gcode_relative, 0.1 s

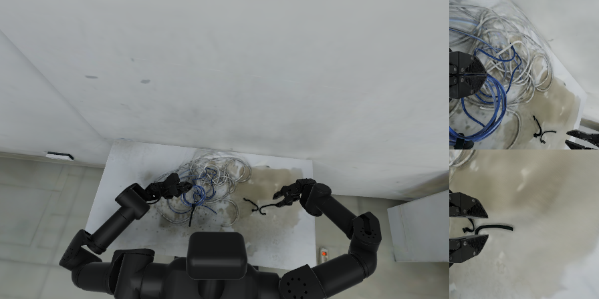R 377 -286 75, -11 34 -93, -95 -30 0, 27. L 399 172 137, 37 -61 -70, -85 -52 0, 4. Camera 69 -16 1363, 41 2 -91, 10 -100 2

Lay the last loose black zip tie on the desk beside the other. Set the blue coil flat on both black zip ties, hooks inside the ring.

T1 G91 G1 X3.5 Y-24.0 Z5.3 A0.0 B0.0 C0.0 S28.1
T2 G91 G1 X0.5 Y-28.6 Z-1.9 A0.5 B0.1 C-4.6 S0.0
